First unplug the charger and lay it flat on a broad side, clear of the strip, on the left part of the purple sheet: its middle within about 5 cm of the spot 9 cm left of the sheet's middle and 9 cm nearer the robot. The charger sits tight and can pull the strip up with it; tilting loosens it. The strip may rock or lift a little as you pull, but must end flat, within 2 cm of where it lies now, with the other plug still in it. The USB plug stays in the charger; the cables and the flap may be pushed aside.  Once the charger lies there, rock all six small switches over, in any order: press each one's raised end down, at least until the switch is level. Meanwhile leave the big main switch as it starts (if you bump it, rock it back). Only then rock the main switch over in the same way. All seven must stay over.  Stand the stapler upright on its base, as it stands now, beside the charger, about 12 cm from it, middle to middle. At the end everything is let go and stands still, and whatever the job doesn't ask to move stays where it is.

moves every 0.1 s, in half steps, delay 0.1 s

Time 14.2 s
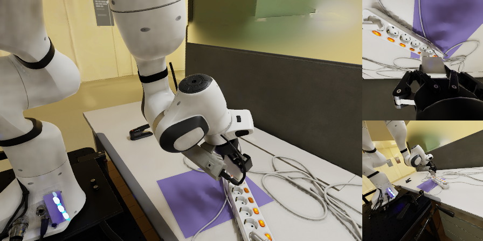C525 R542604386540584537440493579071e462465333

R497496505
R495498507
R496500503
R501498496
hold
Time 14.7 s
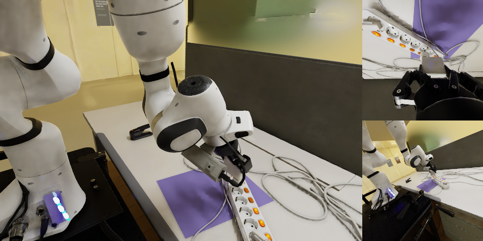C525 R542603386540584537440493579071e462466332

hold
hold
hold
hold
hold
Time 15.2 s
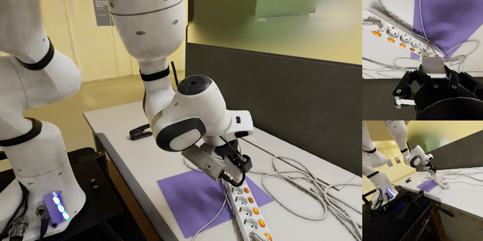C525 R542603386540584537440493579071e461464333

R485492509492498510490
R471484516483496518490
R456480527469496529490
R447488531464494536490
R446506537459492541490
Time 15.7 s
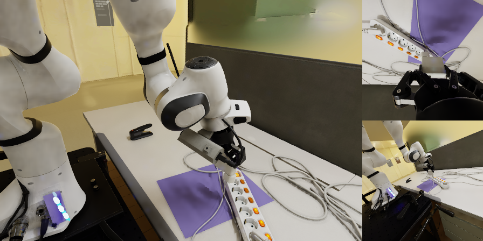C525 R532601391521596521437496577071e455459343

R453520530459492541490
R454532527457494541490
R454534527457494541490
R458532527457492541490
R457532529457492541490
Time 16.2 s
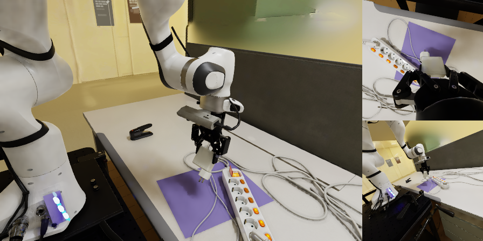C525 R517608399482597483431500573071e461463359

R455532529457492539490
R457532529457492539490
R461536520458492537490
R464538511460494536490
R468552494465494529490
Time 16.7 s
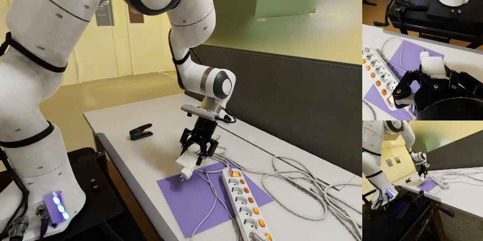C525 R503617405454572449426500567071e479483372

R472558481471494526490
R478560472479496518490
R484556471483498516490
R494540479491498506490
R498528490
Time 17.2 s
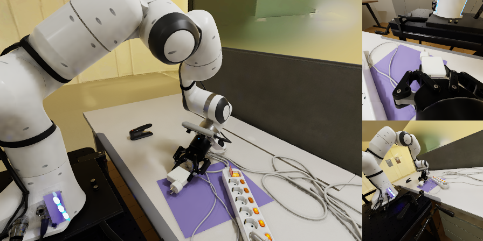C525 R496631400444553436424499565071e487502381

R501514496
R501514494
R501512494
R501512494
R501510494
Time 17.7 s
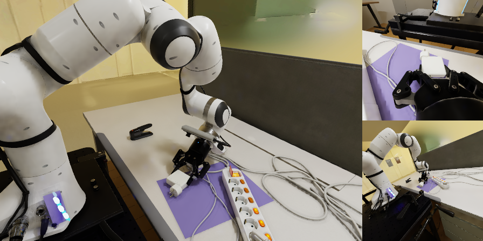C525 R496632400445554436424499565071e488505382

R501510496
R501510496
R499508496
R500504498
hold
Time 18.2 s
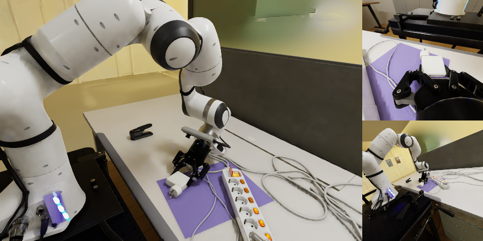C525 R496633399445554436424499564071e488505382

hold
hold
hold
R500500500500500500518
R500500500500500500518
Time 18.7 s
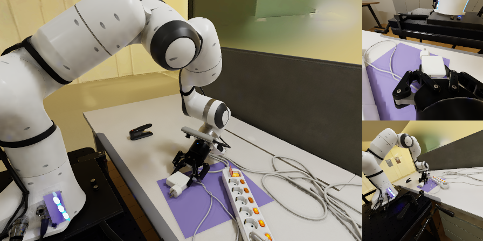C525 R496633399445554436424500564071e488505382

R500500500500500500518
R500498500500500502510
R500494502
R500496502
hold
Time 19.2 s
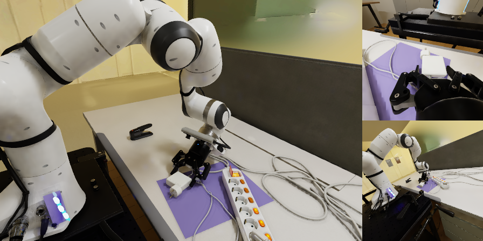C525 R496633399445553436423499564088e488506382

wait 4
R511488512
R521478524
R529446533
R525426534
R533404504502506491494
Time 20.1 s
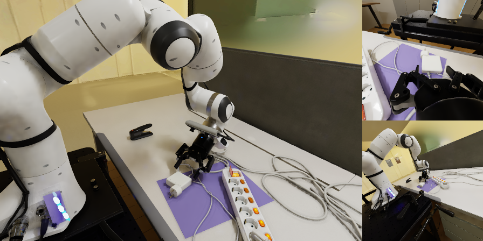C525 R501624405445553436424499564088e486501380

R540396476509514482494
R554428432516526468483
R564464414522532459487
R567488407524534456478
R568484411522534457487
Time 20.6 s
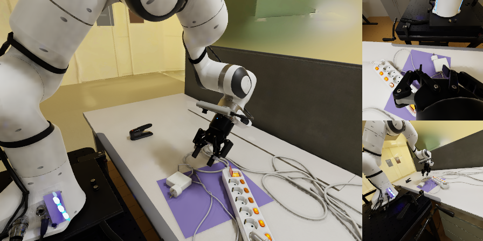C525 R518607390452577458443509581068e477479366

R572482412522532457474
R574490410522532457484
R577508407522532459471
R582516408521530461480
R582528412519526464474
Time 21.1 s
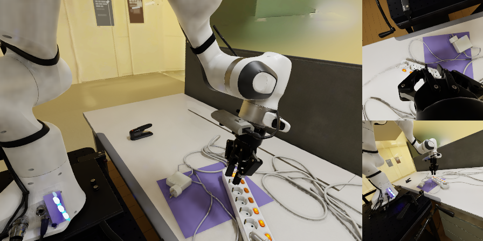C525 R540605365477596486474508596028e468467349

R582534412518526466484
R574548422515522471475
R567556427513518475484
R538552458505508487492
R515544475501502496500
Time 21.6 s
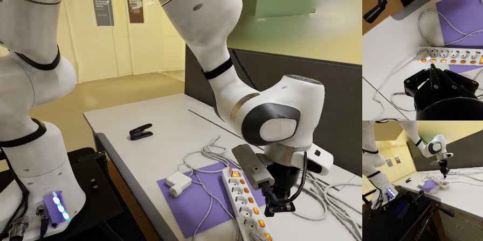C525 R557617345500600501493499600001e471472338

R504526497
R505518495
R501510494
R502504498
hold
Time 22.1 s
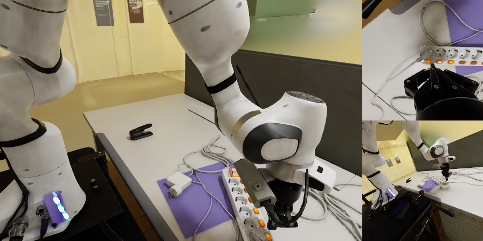C525 R558621344500600500493500600001e474476336

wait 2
R493512497
R484522493
R487526496
R496520501
R501514504
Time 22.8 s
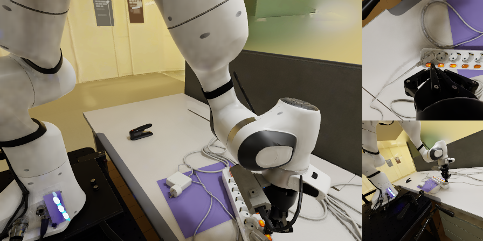C525 R556625343500600500493500600001e475476335

R501516504
R500500502
R500486502
R496488531
R489494559
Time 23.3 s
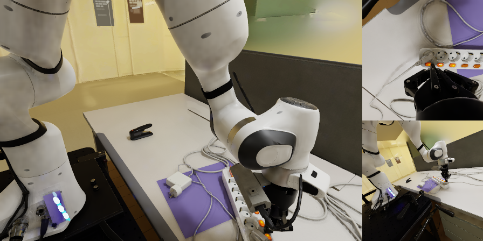C525 R556623345500600500493500600001e475476337

R487506566
R496510531
R500514498
R501516496
R501518504
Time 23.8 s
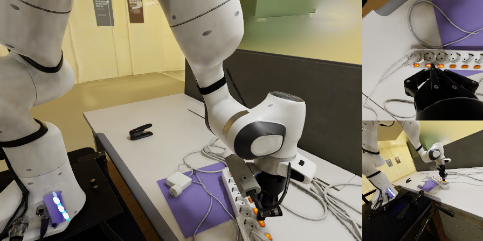C525 R554625354500600500493500600001e475475340

R500500502
R498486502
R496488531
R493494558
R493506567
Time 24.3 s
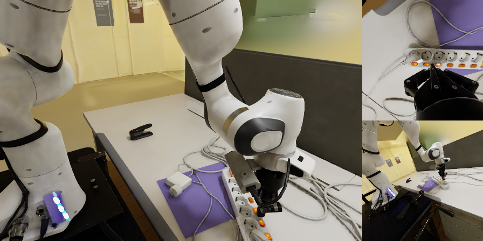C525 R554623360500600500493500600001e475475342

R498512531
R502514500
R501518496
R499518504
R498500502
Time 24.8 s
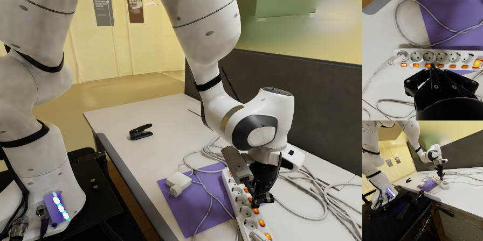C525 R554625365500600500493500600001e476476345

R498486502
R496488523
R494496540
R494512532
R499518506
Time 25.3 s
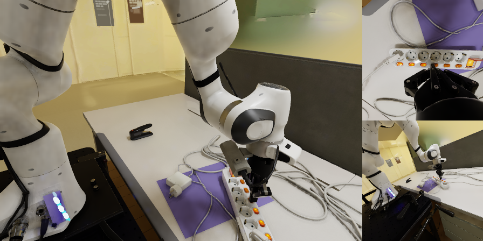C525 R553624371500600500493500600001e476475346

R505516487
R502518491
R500500498
R498486498
R495488527
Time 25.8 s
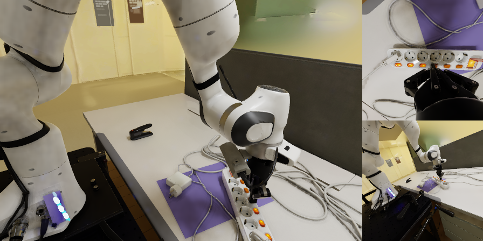C525 R554624369500600500493500600001e477476348

R493494558
R491506579
R498512541
R502516502
R503518483
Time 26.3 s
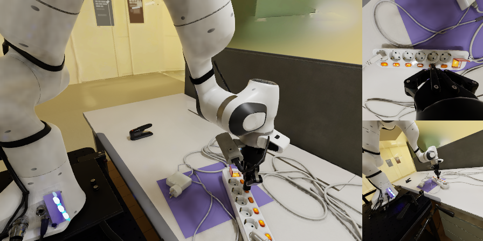C525 R553625380500600500494500600001e477476352

R501518494
R500500498
R500486498
R496488529
R493494555
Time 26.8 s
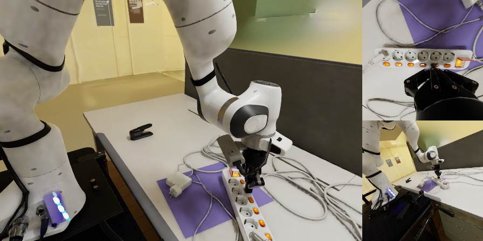C525 R553623381500600500493500600001e477476352

R491504565
R498506543
R502510512
R502516498
R503518493
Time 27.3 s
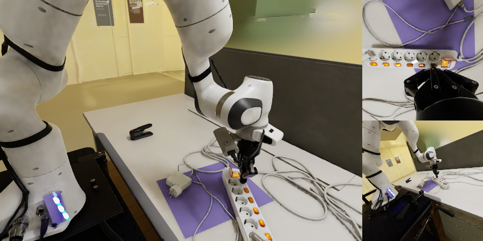C525 R552625390500600500493500600001e478476356

R501516496
R500494500
R500472500
R500472498
R495484497
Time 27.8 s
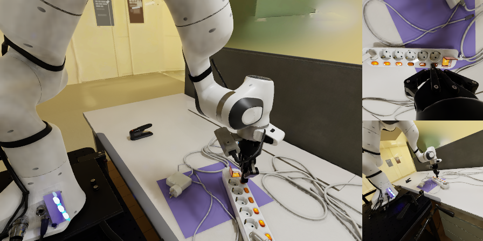C525 R553621390500600500493500600001e477476356

R496504501
R498506502
hold
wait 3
R494500522502500489500
R488498541502500479500
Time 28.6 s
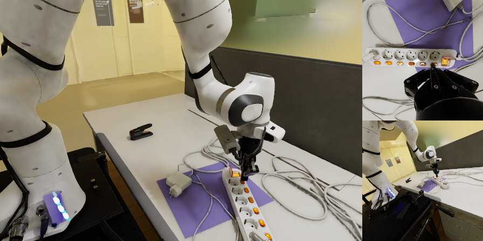C525 R552621391502600501493499600001e476474358

R478500551501500473500
R479498547499500474500
R487510529500500482500
R487520517500500488500
R495522503
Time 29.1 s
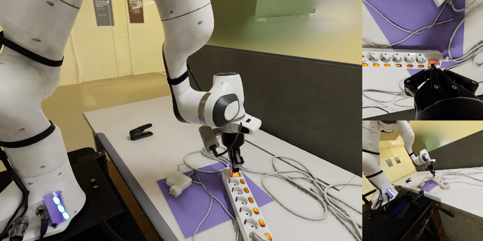C525 R548623402520598502492500600001e473472367

R496518501
R496514499
R496514499
R496512499
R496512499
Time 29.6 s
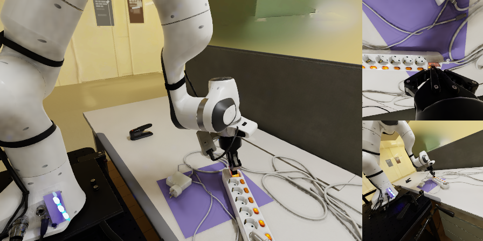C525 R547625402522598502492500600001e473473370

R498498498
R500484498
R504464499
R508450500
R502468500
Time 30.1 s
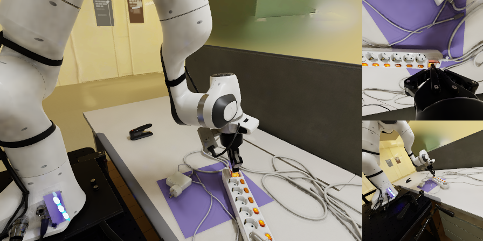C525 R549618402522598502492500600001e471471368

R496494499
R496506501
hold
hold
hold
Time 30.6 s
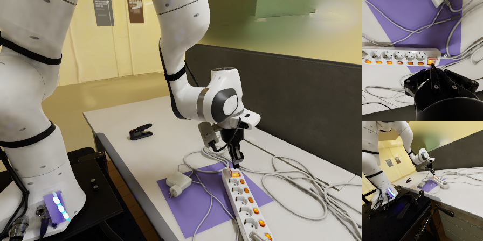C525 R548618402521598502492500600001e468468367

hold
R486482511498498502500
R472462522499494504500
R445444544498490509514
R429440555496486511500
R412462571495486513512
R407478578495486513500
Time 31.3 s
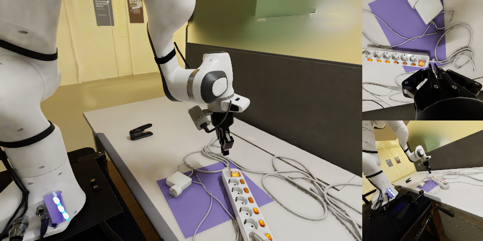C525 R534606415514599500482502598015e460462367

R404496580496486513513
R407498578496486513511
R407496576496486513520
R407494578496484511512
R408494580496484511522
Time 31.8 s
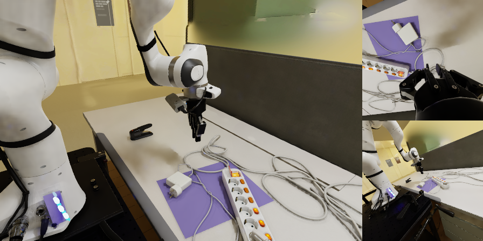C525 R509606436503600498468502595039e455460373

R408496580494486511512
R410498581495488513523
R410500581496486513513
R410504579496486511520
R410506579496488511512
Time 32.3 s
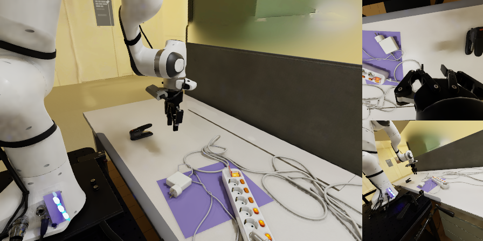C525 R484605457493600494454502589063e454462382

R408510582496490509515
R412514581496490509507
R412520579496490509508
R412524581495490507500
R426524570497492505500
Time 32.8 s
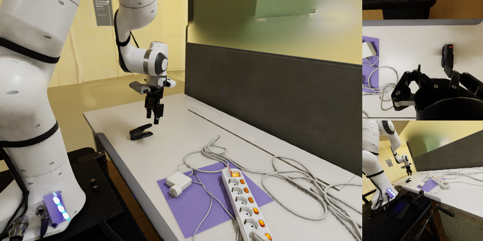C525 R459610478485598490445500584080e456470393

R437522562499494504500
R461516540
R475512527498498500500
R490506512
R497500505
